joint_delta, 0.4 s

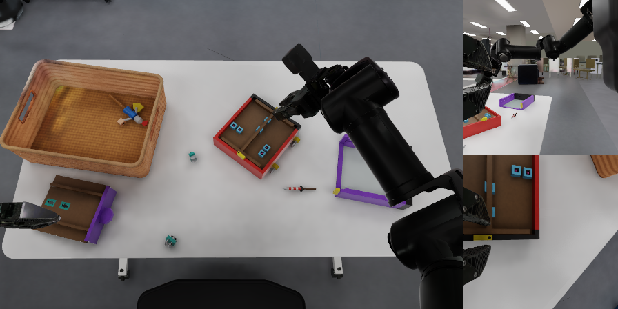R joints -56 -24 49 -64 -12 53 45, 623 -143 70, 30 40 -86, 79 -61 -1, 28. L joints -13 96 -37 -96 -74 -61 72, 267 297 289, 7 -99 -14, -3 14 -99, 18. Camera 146 -6 872, 39 -1 -92, 2 -100 2

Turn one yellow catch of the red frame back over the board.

R496512502529504483500472 L500500500500500500500501
